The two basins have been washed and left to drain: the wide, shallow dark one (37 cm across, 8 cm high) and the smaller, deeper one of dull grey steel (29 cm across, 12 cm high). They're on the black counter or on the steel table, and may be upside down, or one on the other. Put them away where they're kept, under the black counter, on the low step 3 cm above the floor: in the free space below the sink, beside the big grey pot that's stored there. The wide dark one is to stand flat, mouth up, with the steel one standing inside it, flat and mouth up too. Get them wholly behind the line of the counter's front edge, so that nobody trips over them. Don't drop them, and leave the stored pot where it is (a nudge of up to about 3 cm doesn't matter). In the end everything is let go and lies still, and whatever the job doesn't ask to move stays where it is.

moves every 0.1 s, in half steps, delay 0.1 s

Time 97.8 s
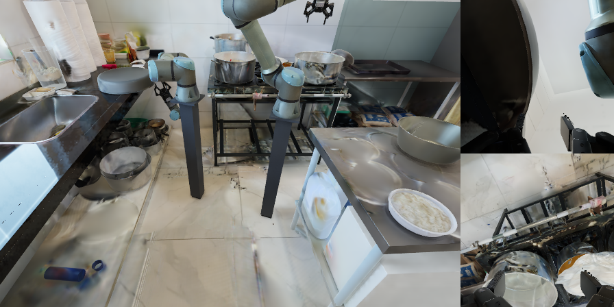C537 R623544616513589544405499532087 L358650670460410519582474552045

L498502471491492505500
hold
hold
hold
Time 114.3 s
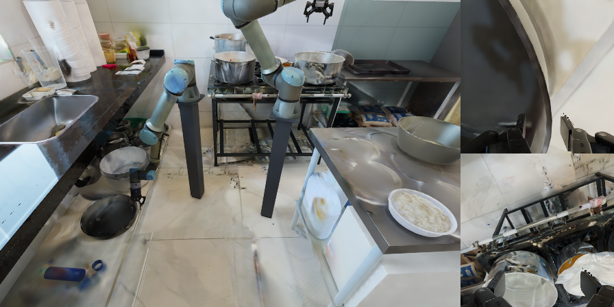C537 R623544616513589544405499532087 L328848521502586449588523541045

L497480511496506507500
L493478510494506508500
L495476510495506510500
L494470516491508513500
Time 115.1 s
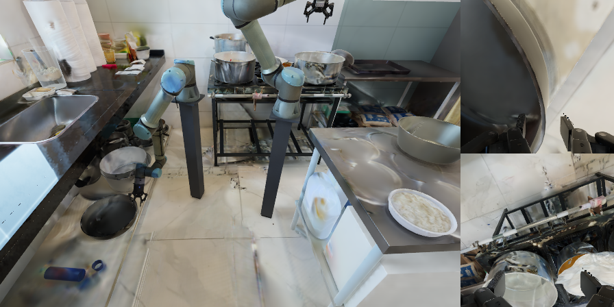C537 R623544616513589544405499532087 L328840525487581443587537532045

L495470518491506513500
L493476512495506510500
L496488507497504505500
L496496501
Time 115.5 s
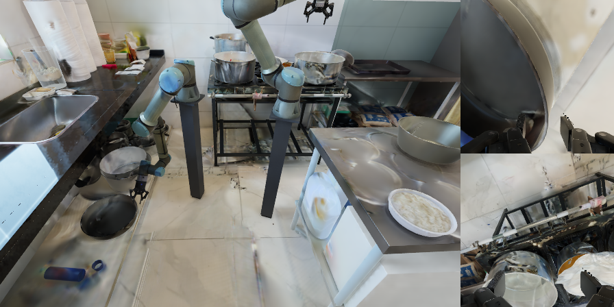C537 R623544616513589544405499532087 L327836528480577440586543527045

hold
L496498501
L496498501
hold
hold
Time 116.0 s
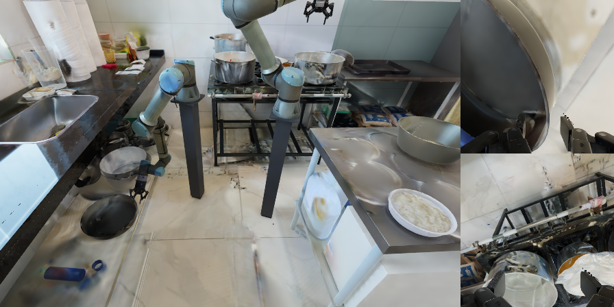C537 R623544616513589544405499532087 L327836528480577440586543527045

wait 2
R514504498
R552516491497502497500
R608536477493506491500
R662558455488508487500
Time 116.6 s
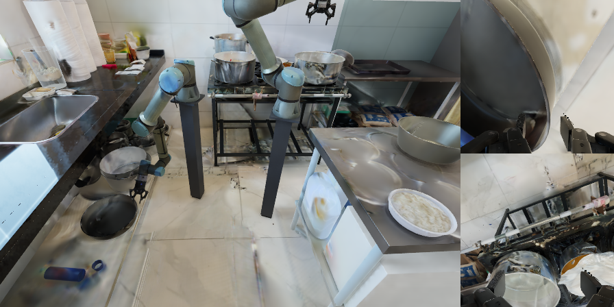C537 R632546615516589543406501533087 L327836528480577440586543527045

R703578425483510484500
R729596386479512483500
R737614340477514484500
R650578384485510492500
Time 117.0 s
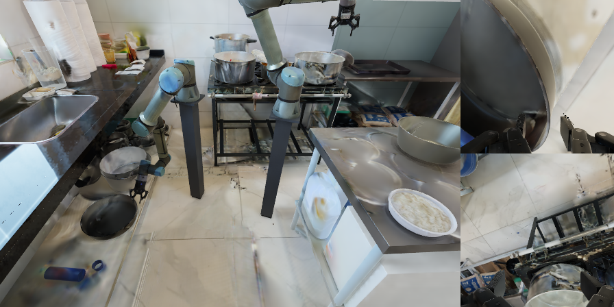C537 R672563596528591530409516539087 L327836528480577440586543527045

R640586356483510492500
R645606308477510494500
R623594327480510495500
R594596313479510498500
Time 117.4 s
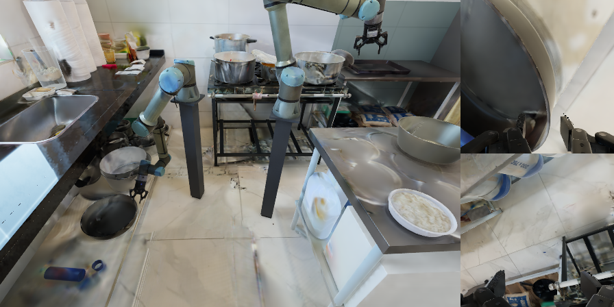C537 R698581565533593517412524542087 L327836528480577440586543527045

R578610278477510498500
R564600303479510500500
R533594310482508503500
R511602291480510504500
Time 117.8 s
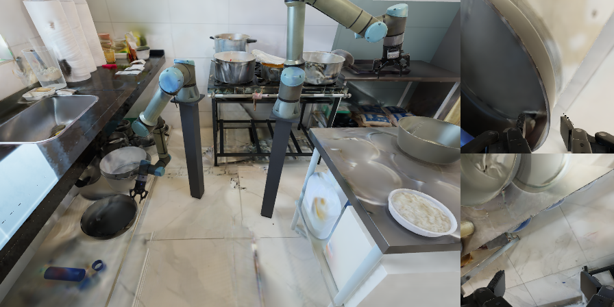C537 R708596534535594504415530543087 L327836528480577440586543527045

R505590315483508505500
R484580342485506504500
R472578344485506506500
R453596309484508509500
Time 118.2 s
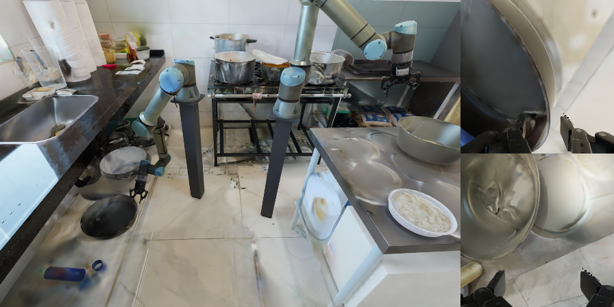C537 R707614497532594491416532544087 L327836528480577440586543527045

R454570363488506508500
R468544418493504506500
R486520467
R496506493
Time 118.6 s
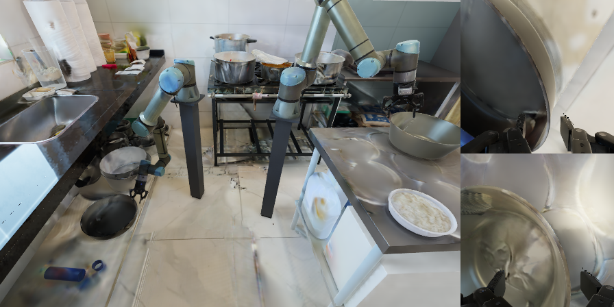C537 R701623479527595485416531545087 L327836528480577440586543527045

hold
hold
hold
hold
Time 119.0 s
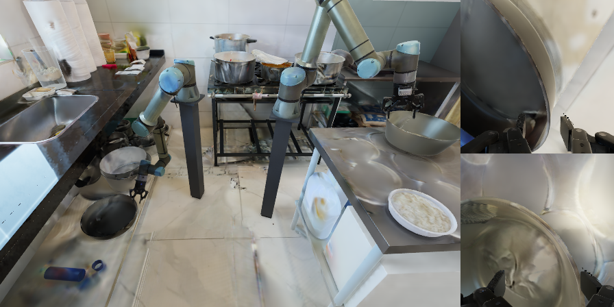C537 R701623479527595485416531545087 L327836528480577440586543527045

R486494510500492500500
R461486538500476500500
R439478561500462500500
R444482560500464500500
R470490532500480500500
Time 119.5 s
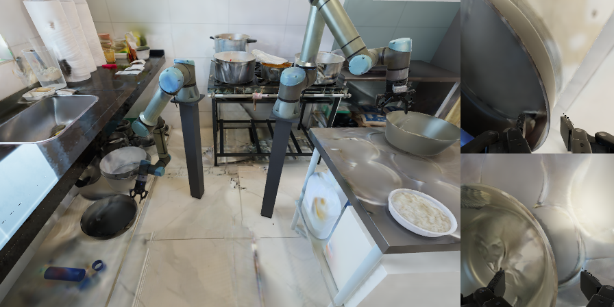C537 R692620487529595490409531529087 L327836528480577440586543527045

R492498509
hold
hold
hold
R504512499502500499460
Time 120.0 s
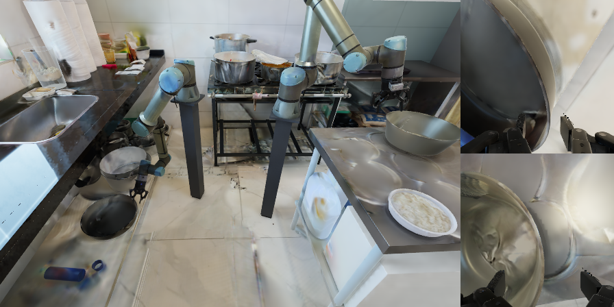C537 R691620488530595491409531526087 L327836528480577440586543527045

R508524498502500499460
R508524498499500498462
R506524498500500500478
R506526500500500500494
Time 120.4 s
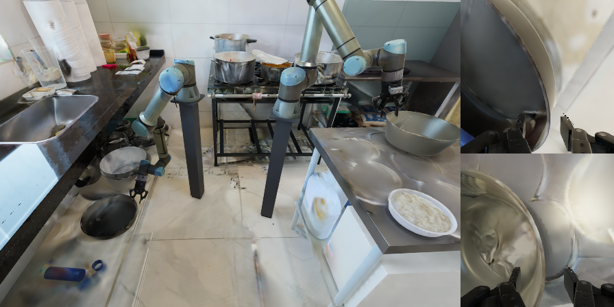C537 R692624488530595491409532526048 L327836528480577440586543527045

R508532500
R508526500
R508526500
R508528500
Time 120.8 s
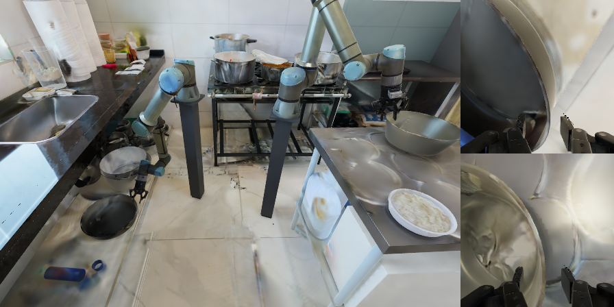C537 R693629488530595491409531526048 L327836528480577440586543527045

R510530499
R508528500
R508524500
R506520498
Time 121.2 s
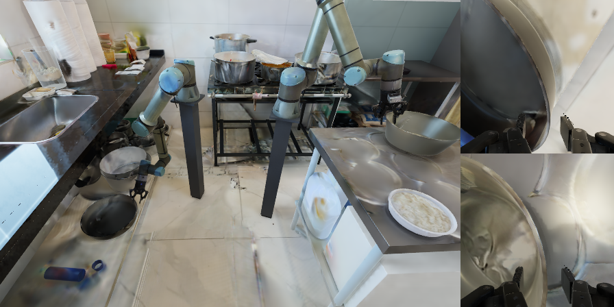C537 R695634487530595491409531526048 L327836528480577440586543527045

R502512499500500500460
R500504500500500500460
R501500502500500500460
R500500500500500500470
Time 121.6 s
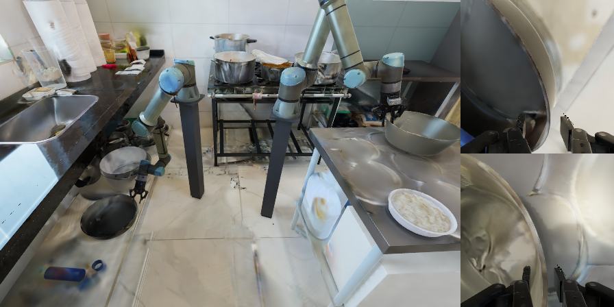C537 R695635487530595492409531526015 L327836528480577440586543527045

R500500500500500500485
R500500500500500500494
R500500500500500500494
R500500500500500500495
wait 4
R500488500
R500476500
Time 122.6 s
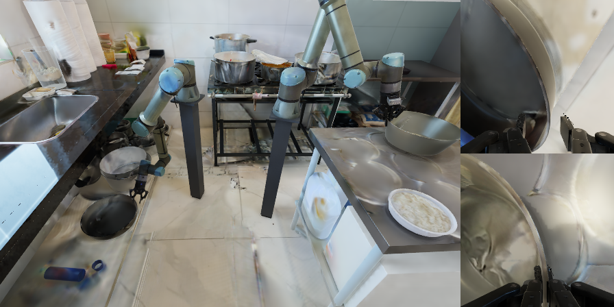C537 R695635487530595492409531526006 L327836528480577440586543527045

R500470500
R504468499
R504466499
R503464497
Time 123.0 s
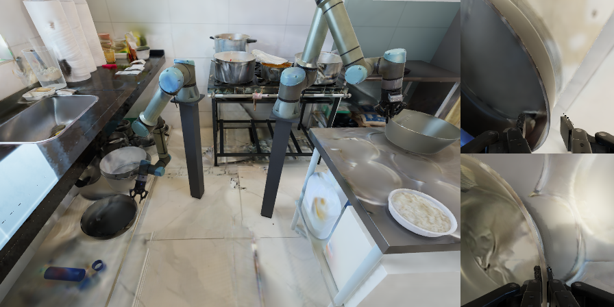C537 R695630487530595492409531527006 L327836528480577440586543527045

R503472497
R503484497
R503494497
R502496499
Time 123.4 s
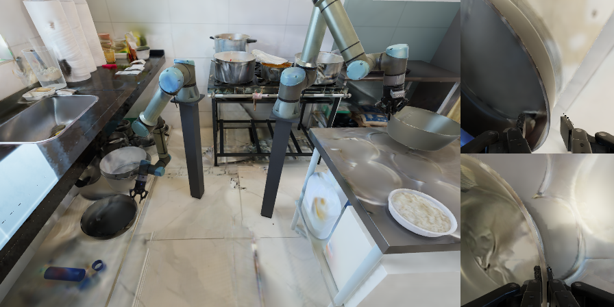C537 R695627487530595492409531526006 L327836528480577440586543527045

R502496499
hold
hold
hold
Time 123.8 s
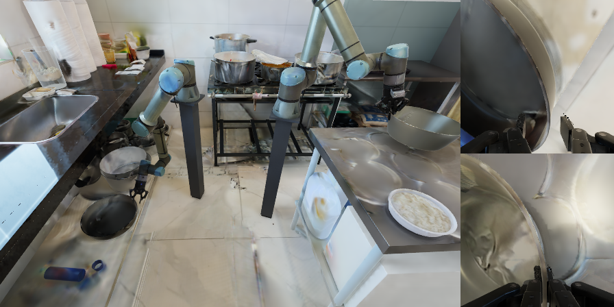C537 R695627487530595492409531526006 L327836528480577440586543527045

L514500483502494501500
L552498443505482503500
L611492393511464503500
L666484361516448504500
L708472355519436507500
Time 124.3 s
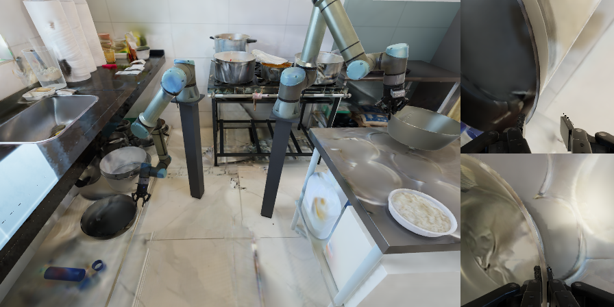C537 R695627487530595492409531526006 L344834512490581442579542545045

L732464373520432511500
L738454402518432511500
L717452437516440512500
L673456465511450509500
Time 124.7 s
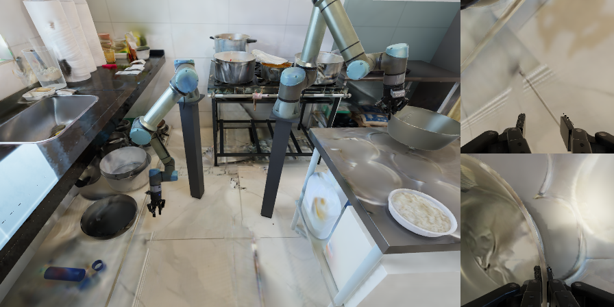C537 R695627487530595492409531526006 L386827492507587451549540578045

L610470485509468508500
L546486495503486503500
L510496499
hold
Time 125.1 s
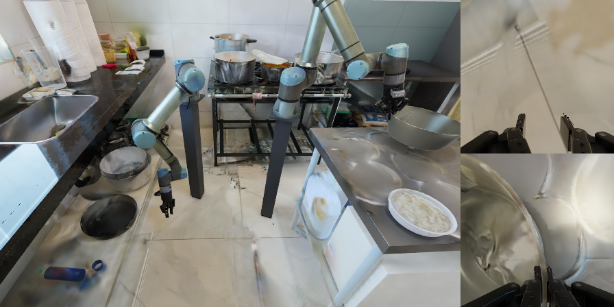C537 R695627487530595492409531526006 L400823491511589455537538585045

L504502501
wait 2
L505492494501496502500
L510464478504484505500
L520424453507470510500
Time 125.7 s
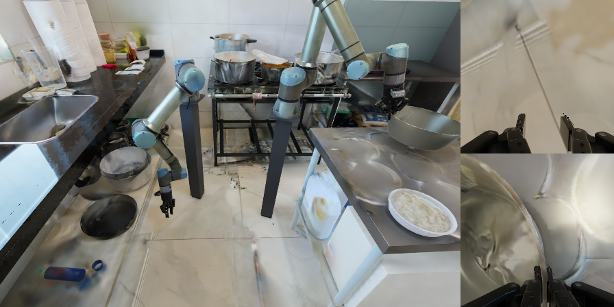C537 R695627487530595492409531526006 L401821490511589456534538586045

L531384428509456518500
L555354416509448523500
L579332415507444525500
L597324424505444524500
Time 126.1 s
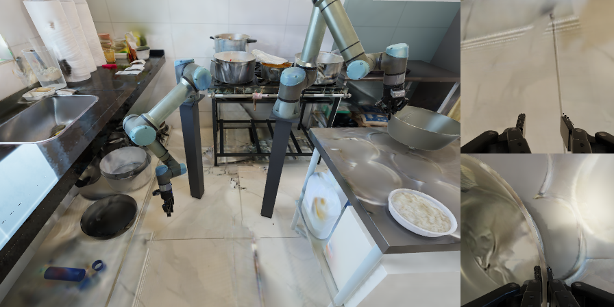C537 R695627487530595492409531526006 L411797476512593465501535594045

L601336440504450522500
L590364459501460518500
L562410476501474512500
L526458490500488506500
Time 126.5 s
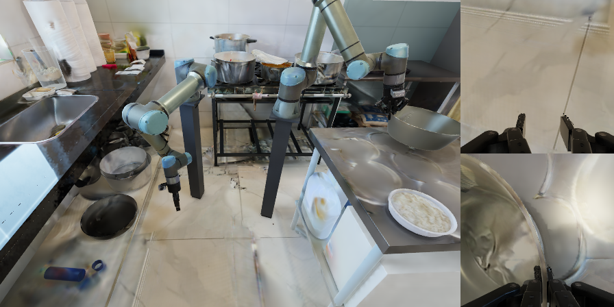C537 R695627487530595492409531526006 L428771468510595470472532591045

L505490494
L498500499
hold
hold
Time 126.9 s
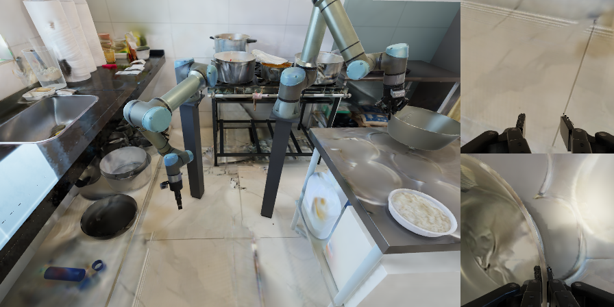C537 R695627487530595492409531526006 L428770467510595470471532590045

hold
R494498485498508499494
R473492443493526496494
R438484387488552493494
R399472338482576489494
R359462314479594483494
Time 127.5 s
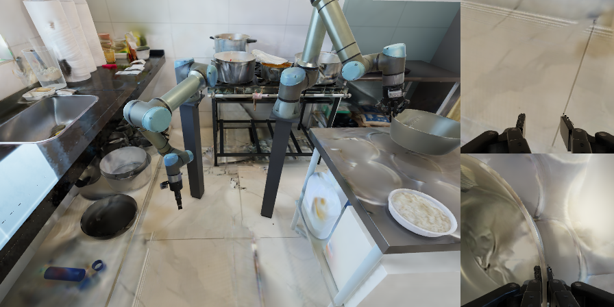C537 R686624471530593477420537548006 L428770467510595470471531590045

R324452309474606481494
R295446322471612477494
R280442351468610476494
R279442385468602476494
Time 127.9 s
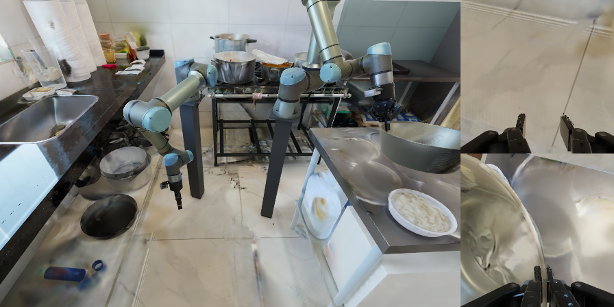C537 R651614438515582444473557577006 L428770467510595470471531590045

R303446422471588477494
R341456452476570482494
R398474477484544488494
R454488492493520496494
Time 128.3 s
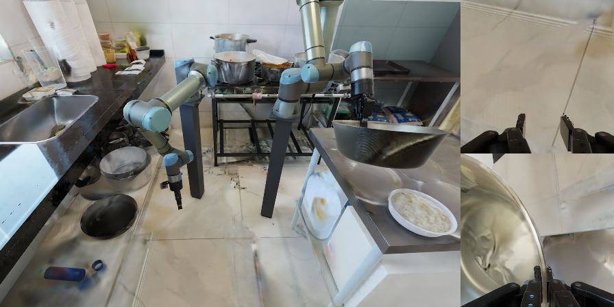C537 R621606427494571430516570569006 L428770467510595470471532590045

R489498497
hold
hold
hold
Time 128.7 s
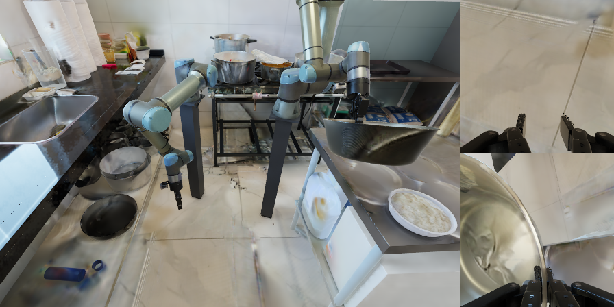C537 R620606427492570429518571568006 L428770467510595470471532590045

hold
R494502495
R487512483504504499494
R472526462508508500494
R456544442514514498494
R439562426516518497494
R419580415519524494494
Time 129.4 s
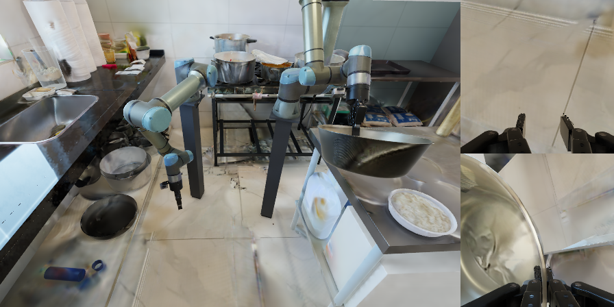C537 R613612417488575435524566572006 L428770467510595470471532590045

R401600408521526492494
R380618408524530491494
R362640413526532488494
R345658424527536486494
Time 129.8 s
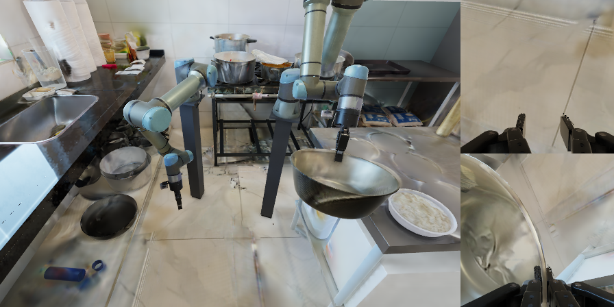C537 R592633400482584449540554574006 L428770467510595470471532590045

R331678441527538484494
R322694462528540482494
R319710486527542480494
R320720512525542478494
